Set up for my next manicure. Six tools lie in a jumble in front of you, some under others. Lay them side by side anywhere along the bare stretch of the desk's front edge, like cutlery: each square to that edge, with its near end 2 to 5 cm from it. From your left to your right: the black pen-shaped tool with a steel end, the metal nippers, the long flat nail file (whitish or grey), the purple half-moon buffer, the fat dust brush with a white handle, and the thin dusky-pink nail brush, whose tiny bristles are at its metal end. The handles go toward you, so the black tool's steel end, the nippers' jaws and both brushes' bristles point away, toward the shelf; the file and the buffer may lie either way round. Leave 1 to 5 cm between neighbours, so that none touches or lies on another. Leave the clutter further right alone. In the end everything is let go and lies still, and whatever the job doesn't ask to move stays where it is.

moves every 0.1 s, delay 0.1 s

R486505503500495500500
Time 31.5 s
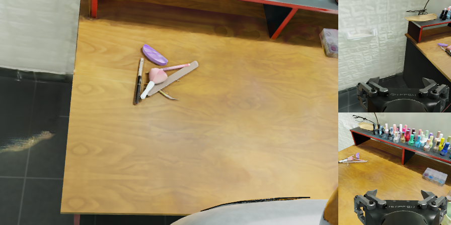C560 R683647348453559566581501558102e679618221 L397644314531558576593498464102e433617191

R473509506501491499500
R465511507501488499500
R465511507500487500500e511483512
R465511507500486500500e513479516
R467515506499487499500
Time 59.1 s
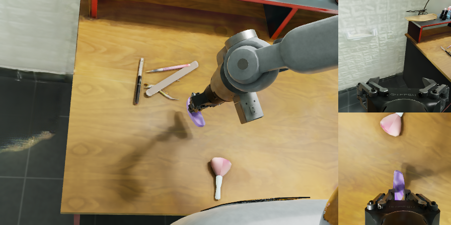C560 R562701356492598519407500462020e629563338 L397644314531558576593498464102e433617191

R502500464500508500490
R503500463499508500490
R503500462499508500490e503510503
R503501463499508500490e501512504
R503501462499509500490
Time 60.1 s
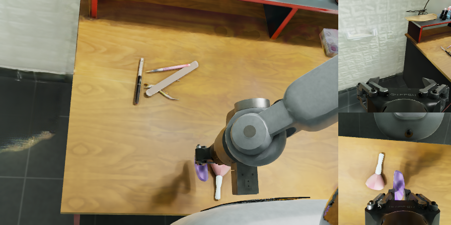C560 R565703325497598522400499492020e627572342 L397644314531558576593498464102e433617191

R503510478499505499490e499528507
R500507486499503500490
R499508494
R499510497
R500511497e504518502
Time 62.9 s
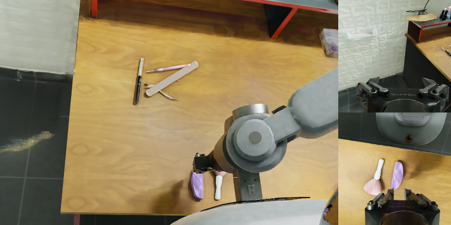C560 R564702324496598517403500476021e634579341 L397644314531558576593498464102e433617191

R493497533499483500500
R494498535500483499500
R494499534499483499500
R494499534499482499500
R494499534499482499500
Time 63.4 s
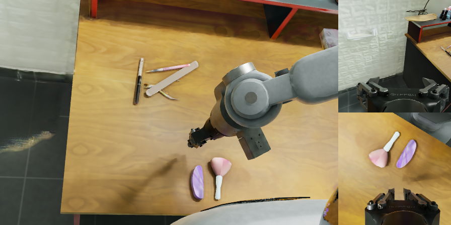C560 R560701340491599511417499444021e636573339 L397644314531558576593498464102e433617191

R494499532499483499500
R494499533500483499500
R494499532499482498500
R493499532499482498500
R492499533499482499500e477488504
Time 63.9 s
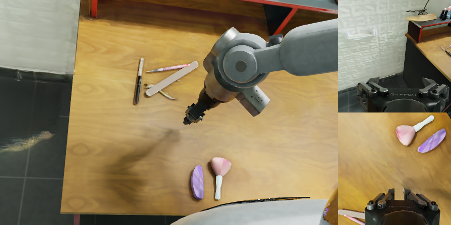C560 R558701354491599506439499421021e634571339 L397644314531558576593498464102e433617191

R493501530499483498500e472484504
R497499534501482497500
R495499533500482498500
R494500531499483498500e465487503
R494500531500483497500e456482502
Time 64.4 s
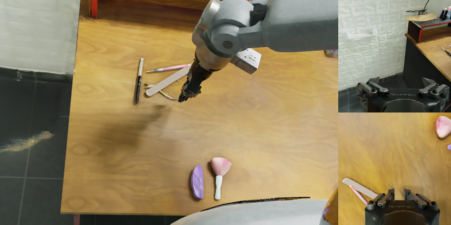C560 R553702369492600500473497404021e621568341 L397644314531558576593498464102e433617191

R497498535502482496500
R496498534501482497500
R494499533500482498500
R497500520500490499500
R498500518501492498500
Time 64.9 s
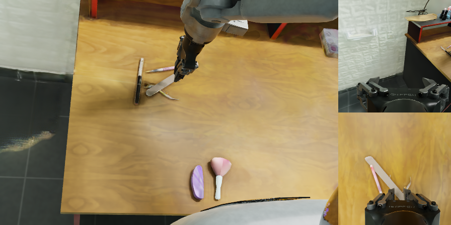C560 R551701385496600499502499400021e606566343 L397644314531558576593498464102e433617191

R497501517500488498500
R495500519500489499500e494513504
R499500512500494499500e505513504
R496501508500496500500
R497500508500495500500
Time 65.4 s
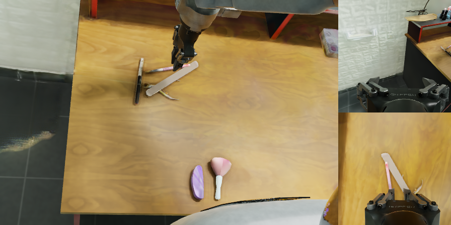C560 R549701392499600499518499402021e603570344 L397644314531558576593498464102e433617191

R497500508500494499500
R499500507500495499500e506512504
R499501506500496499500e510514504
R497501504499498501500
R497500505500497500500
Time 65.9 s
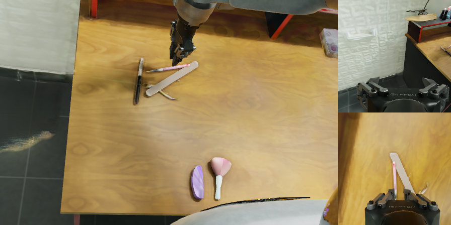C560 R549701395500600499527499404021e604574345 L397644314531558576593498464102e433617191

R499499505500496500500
R499500502e507511503
Re509511503
R498501498
hold
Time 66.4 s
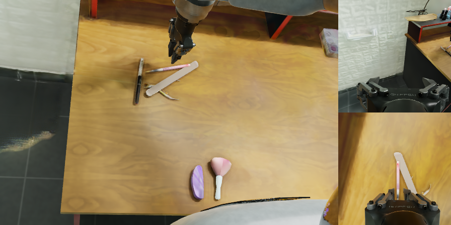C560 R548701397500600499531500405021e605577346 L397644314531558576593498464102e433617191

hold
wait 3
R501508500
R501517500500499500500
R501522500
R500521500500498499500
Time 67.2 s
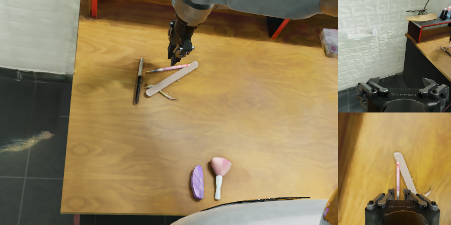C560 R548705397500600499531499405021e605580346 L397644314531558576593498464102e433617191

R499519500e504522503
R499517500e507522503
R498512498
R499506500
R499502501500500501479
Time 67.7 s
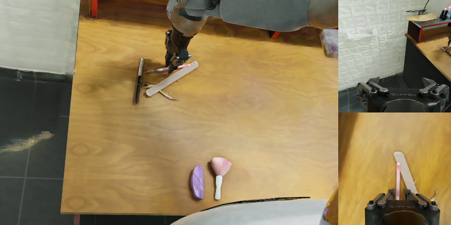C560 R549713397501600499532499405021e605588347 L397644314531558576593498464102e433617191

R499502500500500501479
R500501500500500500488
R500501500500500500491
R499501500500500500491
R499501499500500500491
R500493499
R499485499
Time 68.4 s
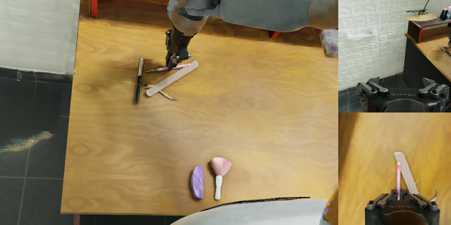C560 R548713397500600499532499405009e606587347 L397644314531558576593498464102e433617191

R500472501
R500464503e512482497
R499475503e510490498
R497490501
R500498499
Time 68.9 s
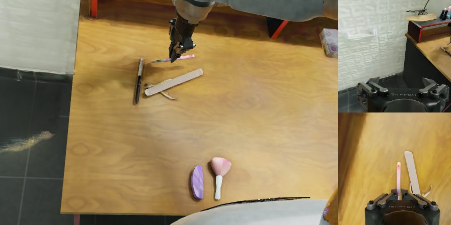C560 R548703397500600499532499405009e610582347 L397644314531558576593498464102e433617191

hold
hold
R507499489501508500491
R514499479500516501491
R516500471499518501491
R516499471500518501491
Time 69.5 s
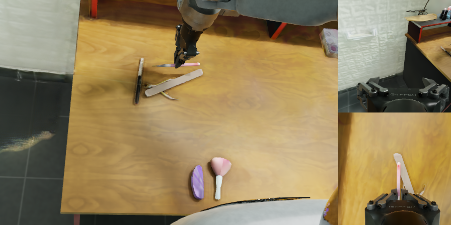C560 R554703391500600500512500401009e616580345 L397644314531558576593498464102e433617191

R514499470500517502491e519481493
R515500470499518502491e503464492
R522499475500517499491
R521499474501517499491
R521500472500518499491e507477491
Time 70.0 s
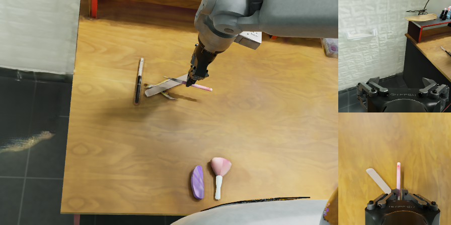C560 R560702378496600500481499402009e624572342 L397644314531558576593498464102e433617191

R521500472500518499491e510481491
R520500474501518500491
R519500472500518501491
R517500471500518501491e506481490
R517500472500518501491e497475490
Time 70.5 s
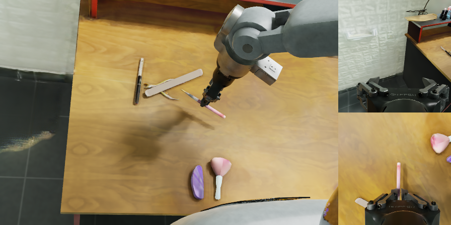C560 R570702362495600501444498417009e632564337 L397644314531558576593498464102e433617191

R521499473501518499491
R521500472500518499491
R519500471500518500491
R518500473501519500491e512492491
R518500471500519500491e513494491
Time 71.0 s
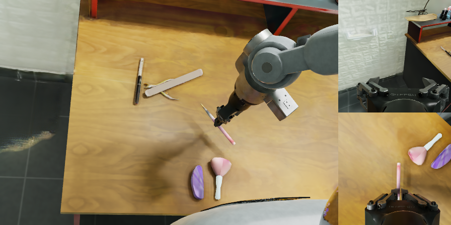C560 R578702350496600504421499438009e636558333 L397644314531558576593498464102e433617191

R519500471500518500491
R519500472500518500491
R519500471500519500491
R518501472501519500491
R518503470500519500491
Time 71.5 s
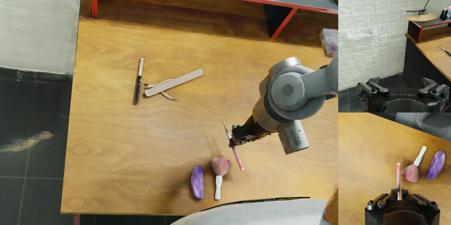C560 R587702336497600507405500469009e644558329 L397644314531558576593498464102e433617191

R517507472500517500491
R514509477500514500491
R511509480499512500491
R507510487499507500491e509514501
R505512492e504513503
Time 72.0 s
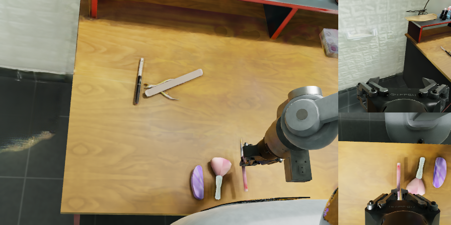C560 R593706326499600508400499495009e651562327 L397644314531558576593498464102e433617191

R503511496
R502509498
R502507498
R502507498
R502507498
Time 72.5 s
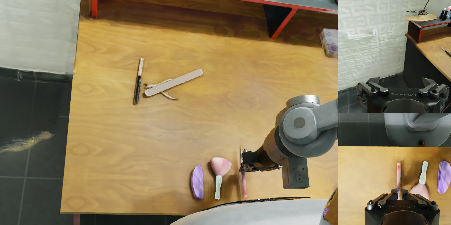C560 R594710324499600508400499497009e651566328 L397644314531558576593498464102e433617191

R502507498
R502506499
R502503499
R501501500
hold
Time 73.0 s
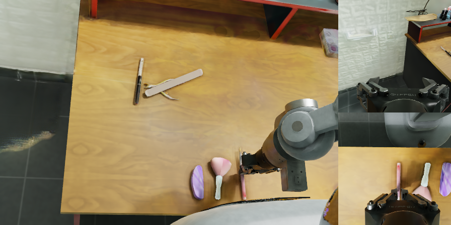C560 R595712324499600508400499497009e651568329 L397644314531558576593498464102e433617191

hold
R500501500500500499514
R500501500500500499508
R501500500500500500506
hold
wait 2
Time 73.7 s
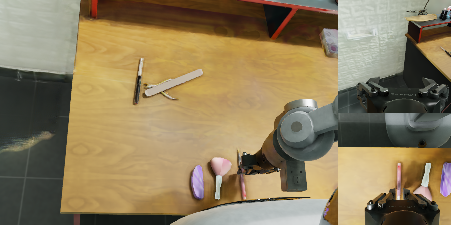C560 R595712324499600508400500497017e651567329 L397644314531558576593498464102e433617191

R499486501
R498472503
R492472514500505500512
R487478524500510500512
R484487532501511500509
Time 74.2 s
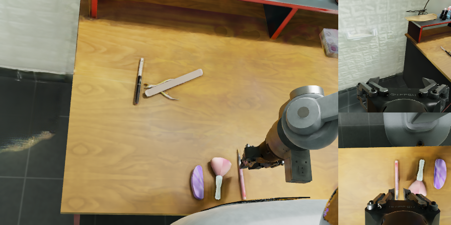C560 R593704326500600506400500502023e652562326 L397644314531558576593498464102e433617191

R482494535501510500500
R483499534500511500500
R483500534500511500500e491512511
R483501534500511500500e491512511
R482501533499511501500
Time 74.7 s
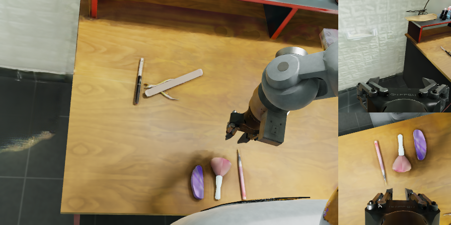C560 R583701343501600505403500524029e647564331 L397644314531558576593498464102e433617191

R483501533500511500500
R483501533500511500500
R483501532499511500500
R484501534500511500500
R483501534500511500500
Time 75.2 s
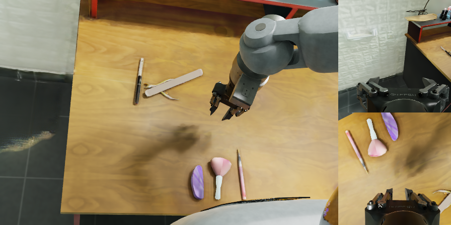C560 R575701359501600503410500543029e639569336 L397644314531558576593498464102e433617191

R483501532499512501500
R483500533500512501500
R484501533500511500500
R483501533500511500500
R483501533500512500500
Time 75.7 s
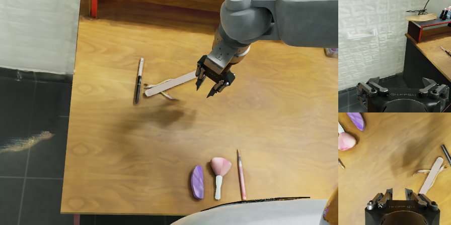C560 R566701375501600502420500560029e630574341 L397644314531558576593498464102e433617191

R484501530499511501500e485517508
R487501525499509501500e488517507
R490501520500507500500
R493501511500504500500
R494501509500503500500
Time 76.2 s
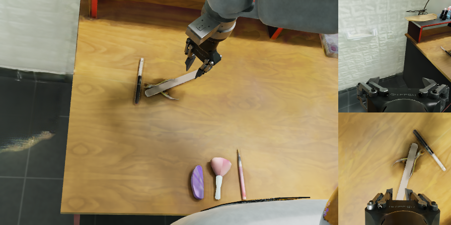C560 R560701386500600501429499571029e624580344 L397644314531558576593498464102e433617191

R496501509500504500500
R495501509500504500500
R496501507499503500500e498511502
R496501505e499512502
R496502505500503501500
